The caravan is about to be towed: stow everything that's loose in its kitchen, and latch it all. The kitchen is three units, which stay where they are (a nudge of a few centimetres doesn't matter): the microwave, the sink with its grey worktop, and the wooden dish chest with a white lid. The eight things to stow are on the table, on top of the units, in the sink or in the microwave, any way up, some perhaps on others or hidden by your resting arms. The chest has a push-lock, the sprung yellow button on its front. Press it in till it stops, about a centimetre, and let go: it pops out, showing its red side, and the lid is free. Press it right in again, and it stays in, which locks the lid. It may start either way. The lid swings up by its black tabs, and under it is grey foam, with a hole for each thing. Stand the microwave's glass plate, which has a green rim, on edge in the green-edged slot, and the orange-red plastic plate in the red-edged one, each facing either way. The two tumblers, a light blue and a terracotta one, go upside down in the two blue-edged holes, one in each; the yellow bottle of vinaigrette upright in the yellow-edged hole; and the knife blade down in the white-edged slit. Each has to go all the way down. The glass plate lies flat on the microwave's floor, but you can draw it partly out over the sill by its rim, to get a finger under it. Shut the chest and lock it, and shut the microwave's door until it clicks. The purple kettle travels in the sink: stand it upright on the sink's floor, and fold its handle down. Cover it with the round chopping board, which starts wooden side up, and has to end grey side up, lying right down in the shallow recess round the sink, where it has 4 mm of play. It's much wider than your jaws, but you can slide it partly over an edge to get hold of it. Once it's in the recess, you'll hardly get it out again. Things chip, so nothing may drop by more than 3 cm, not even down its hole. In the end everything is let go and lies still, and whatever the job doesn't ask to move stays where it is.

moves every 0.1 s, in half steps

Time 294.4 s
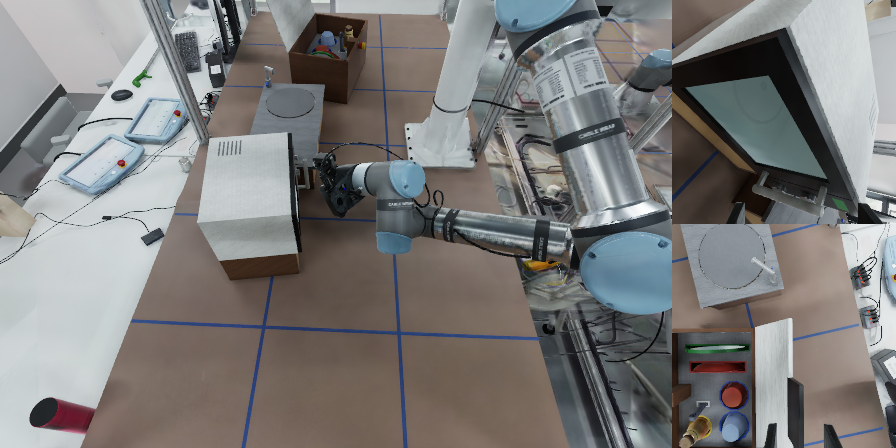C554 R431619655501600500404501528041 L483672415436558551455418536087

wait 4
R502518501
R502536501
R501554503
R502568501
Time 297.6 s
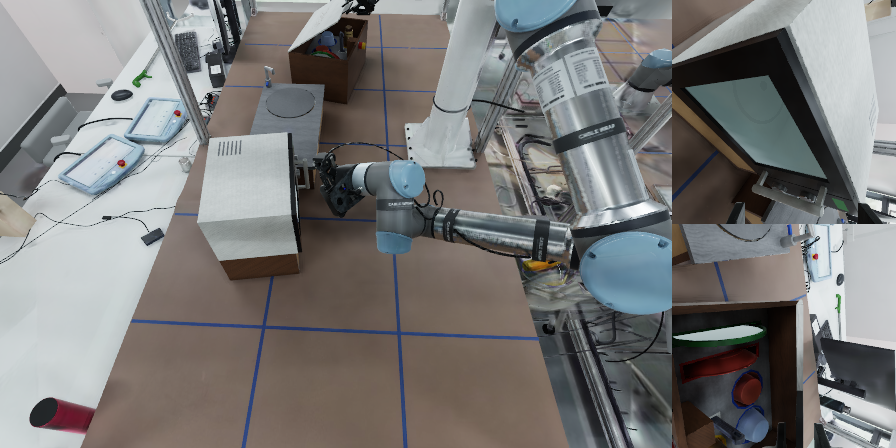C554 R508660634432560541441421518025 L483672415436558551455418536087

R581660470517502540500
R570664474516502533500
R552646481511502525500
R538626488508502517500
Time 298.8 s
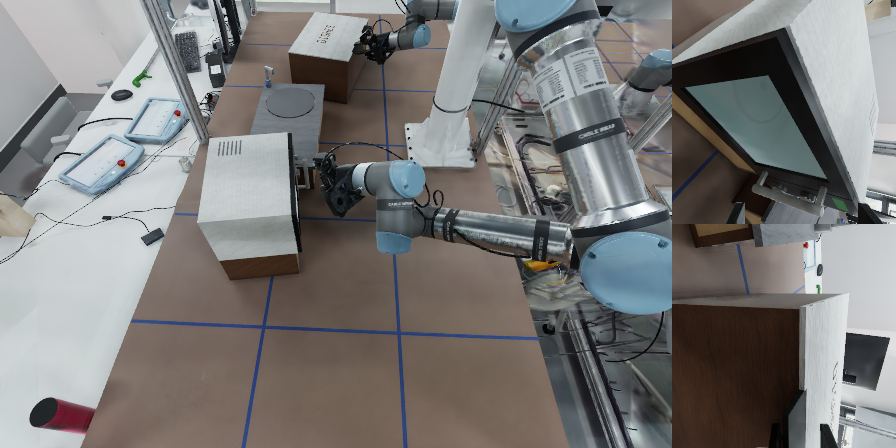C554 R520696630423541549459409512035 L483672415436558551455418536087

R503508499
R503504499
hold
hold
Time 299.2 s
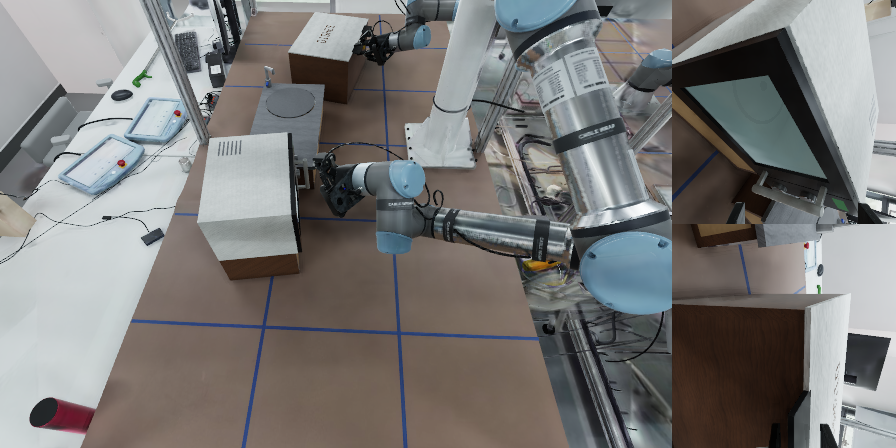C554 R520697630423541549459409512035 L483672415436558551455418536087

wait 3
R524486486
R549474469
R567474468518490504483
R578480471536478507483
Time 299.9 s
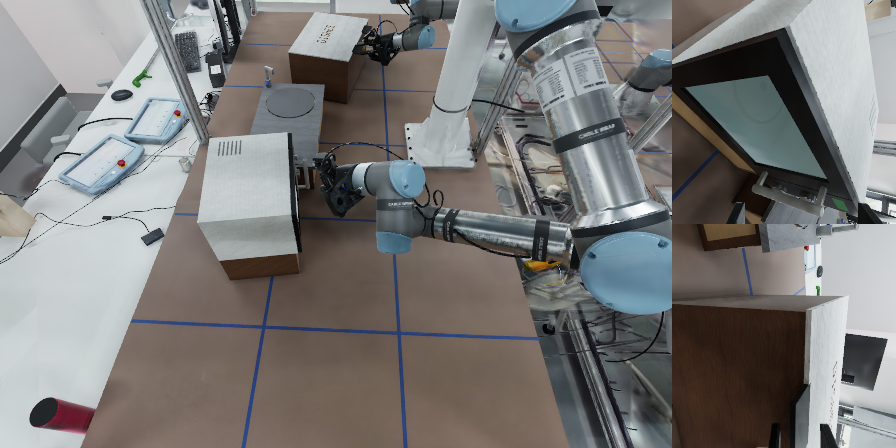C554 R525695627422540549460409509035 L483672415436558551455418536087

R578502506563462510465
R573520537587450512465
R564538578601444514475
R557550613608442513482
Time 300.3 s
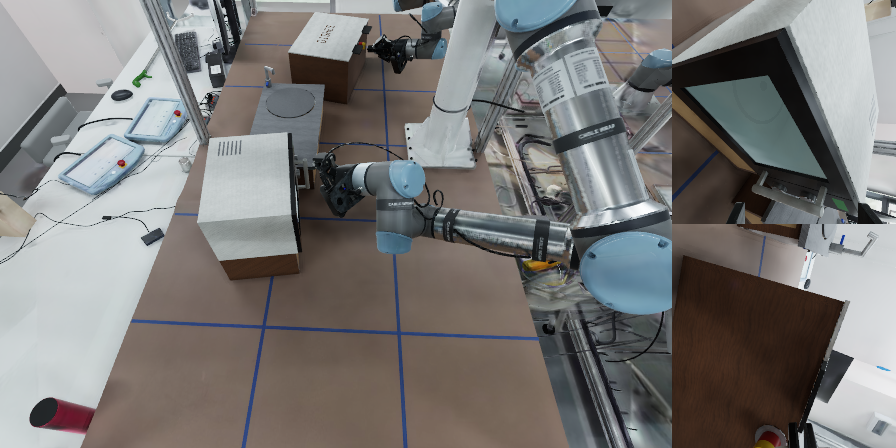C554 R534697631413520544465410473004 L483672415436558551455418536087

R547550617597448512492
R538546613585456511500
R525532583558470508500
R513520554537480505500
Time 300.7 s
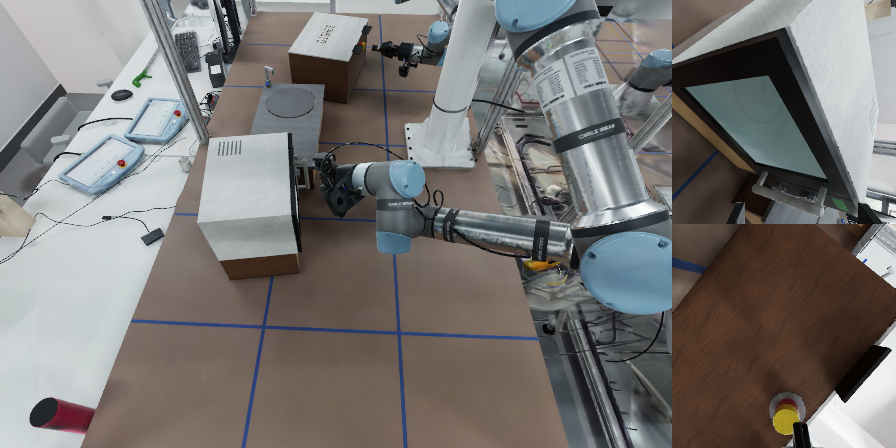C554 R539703644405503531478425438000 L483672415436558551455418536087

R507510529521490503500
R502504514511494500500
R501502507
hold
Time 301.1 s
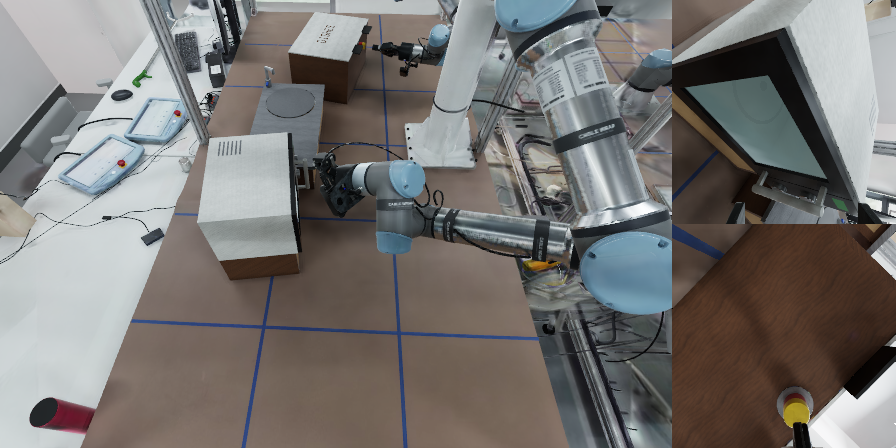C554 R540704647404500528480429432000 L483672415436558551455418536087

hold
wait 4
R476500505
R453500512
R443498514
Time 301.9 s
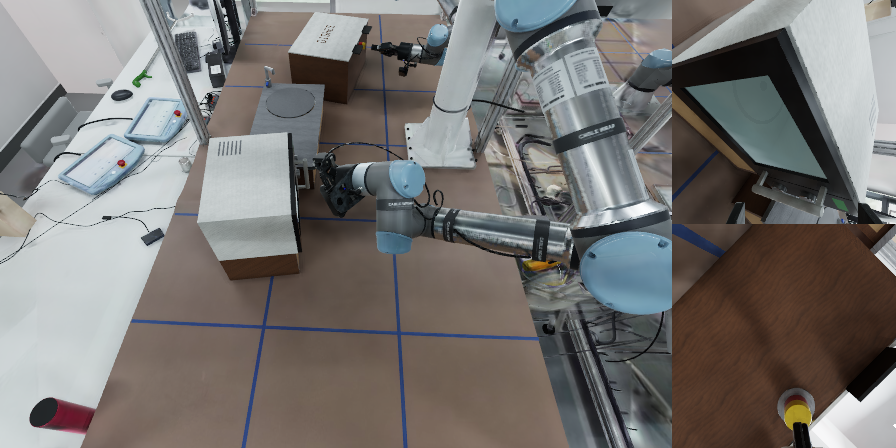C554 R538704647404500527481430432000 L483672415436558551455418536087

R443498516
R452498514
R460498511
R467498510
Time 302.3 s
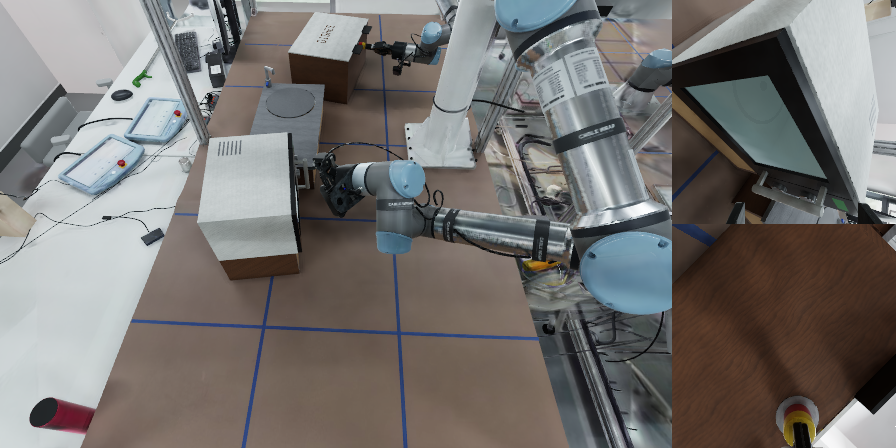C554 R532704649404500527481430432000 L483672415436558551455418536087

R470498509
R472500509
R472500509
R472500509
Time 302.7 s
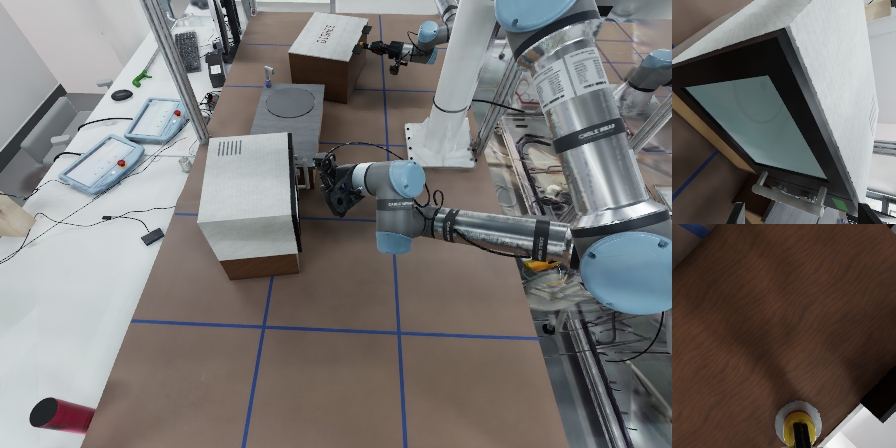C554 R528704650404500527481430432000 L483672415436558551455418536087

R473498508
R474498508
R475498507
R482498505
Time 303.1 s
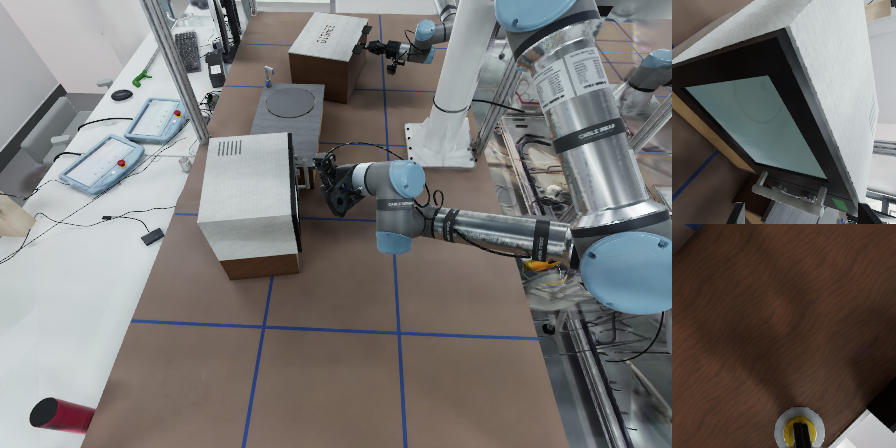C554 R525704651404500527480430432000 L483672415436558551455418536087

R487498505
R490498502
R492498503
R492498503
R492498503
R494498504
R494498504
R494498504
R494498504
R494498504
R494498504
R494498504
R494498504
R494498504
R512498499
R529498493
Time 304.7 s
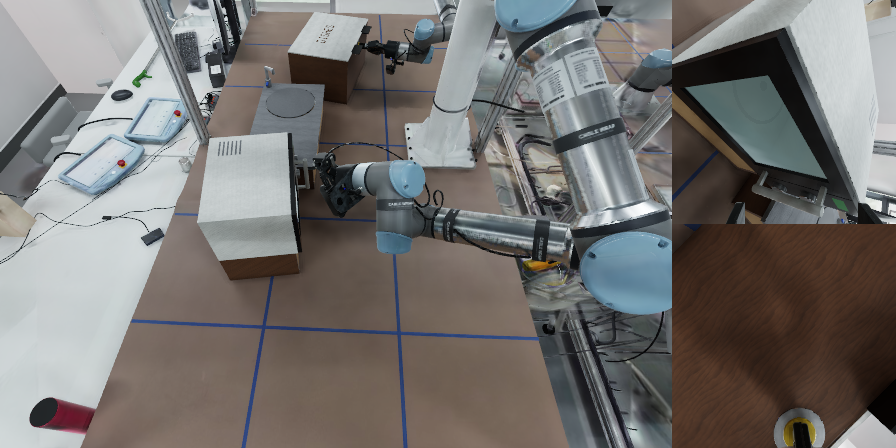C554 R525704651404500527480429432000 L483672415436558551455418536087

R549498489
R565500481
R588500473499502502525
R608500469499502502525
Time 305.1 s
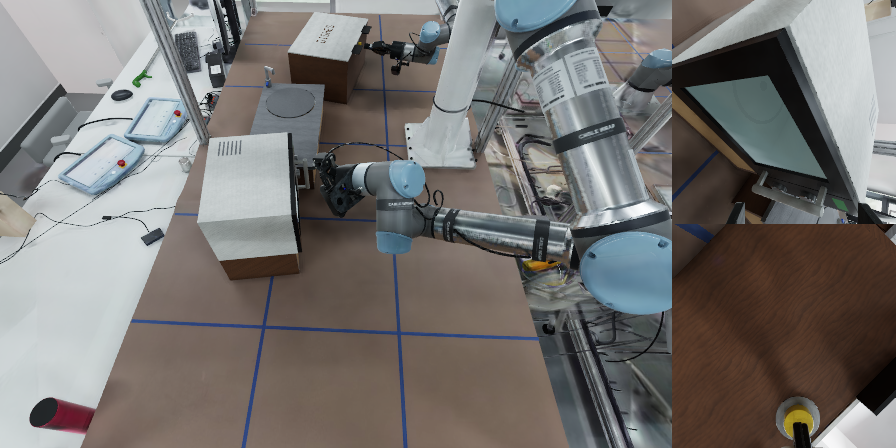C554 R532704649404500528480430432000 L483672415436558551455418536087

R610500468499502502540
R606500468500500500540
R578500477500500500540
R552500486500500500540
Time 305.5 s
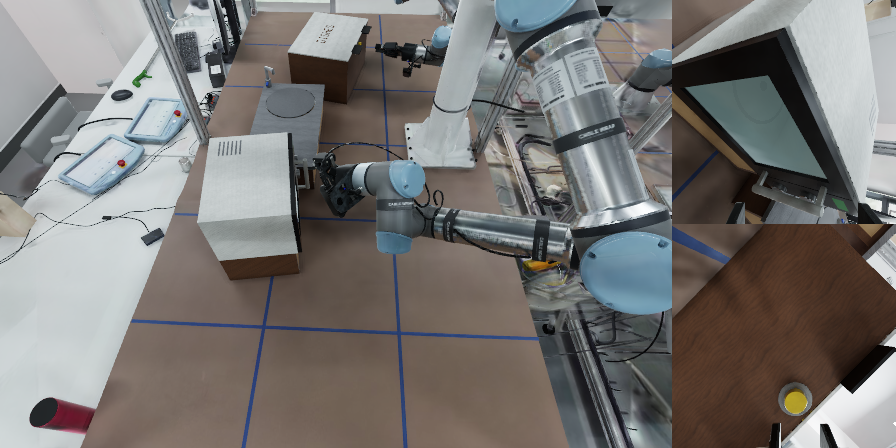C554 R544704646404500528480429432037 L483672415436558551455418536087

R530500491500500500540
R515500496500500500540
R508498497500500500540
R503498497498500499528
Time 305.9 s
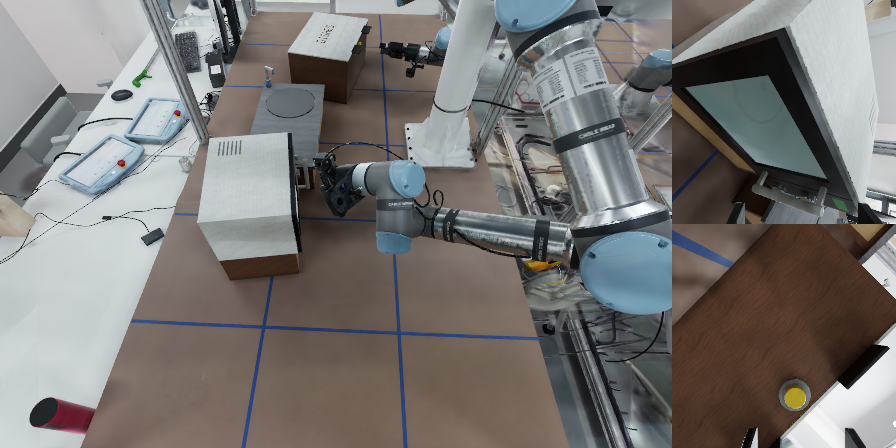C554 R547704645404500528480430432075 L483672415436558551455418536087

R501500498497500501516
R500500500497500501509
hold
hold
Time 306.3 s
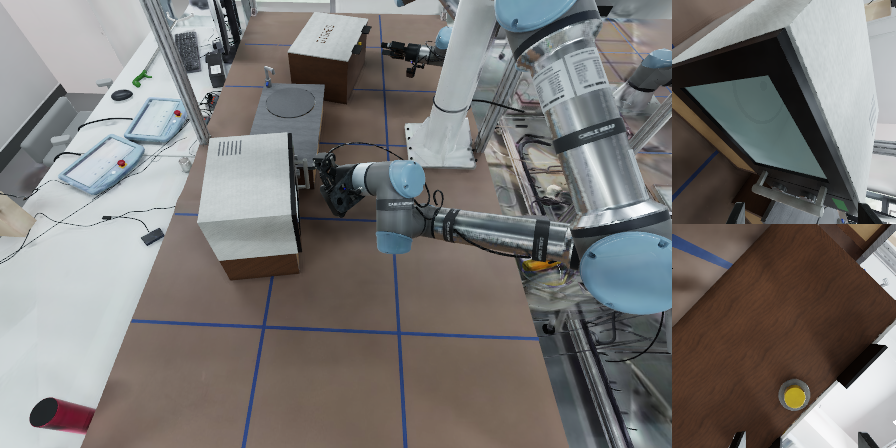C554 R547704645404500528481429433087 L483672415436558551455418536087

hold
hold
hold
hold
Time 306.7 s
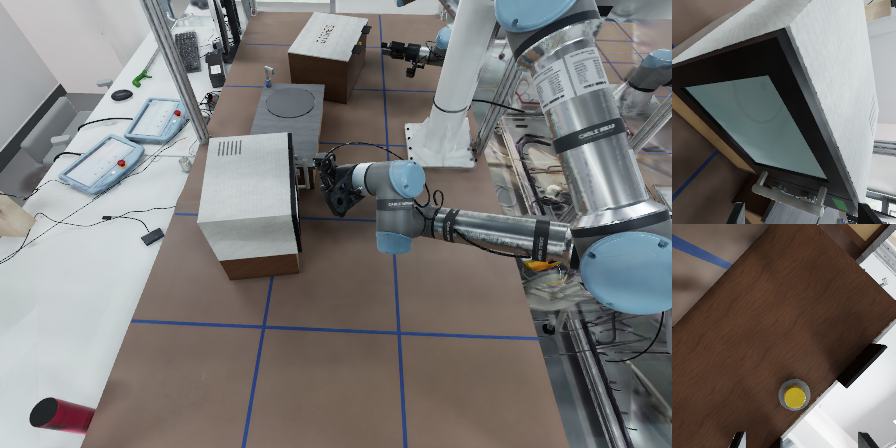C554 R547704645404500528481429433087 L483672415436558551455418536087

hold
hold
hold
hold
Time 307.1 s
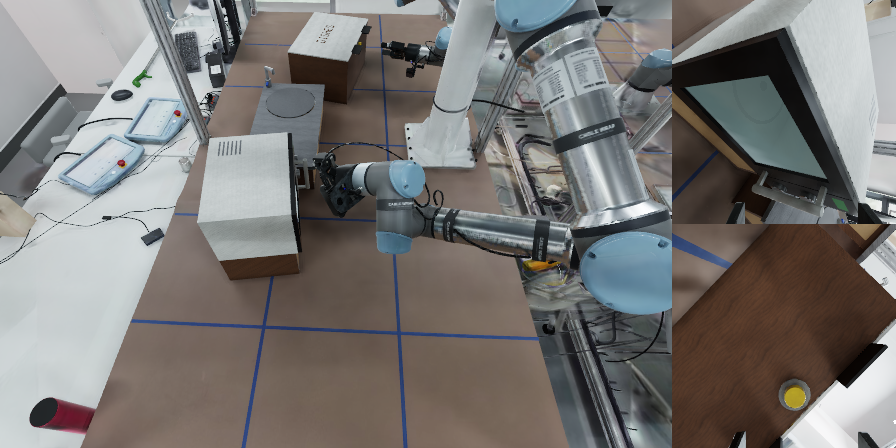C554 R547704645404500528481429433087 L483672415436558551455418536087

hold
hold
hold
hold
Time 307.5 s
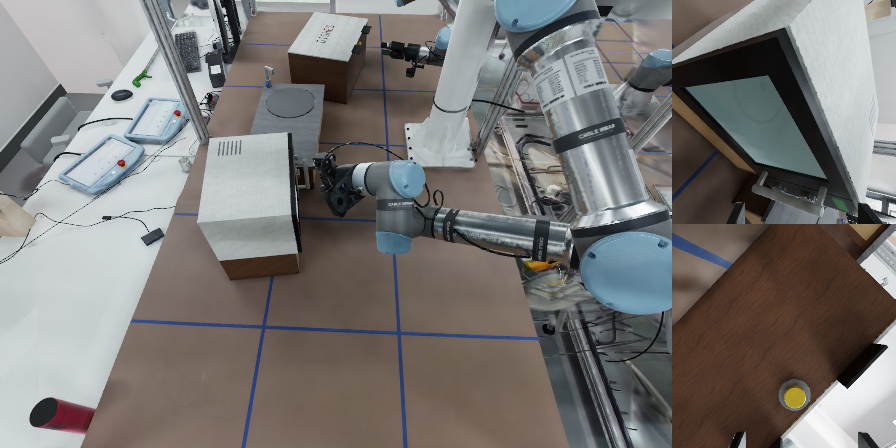C554 R547704645404500528481429433087 L483672415436558551455418536087

done
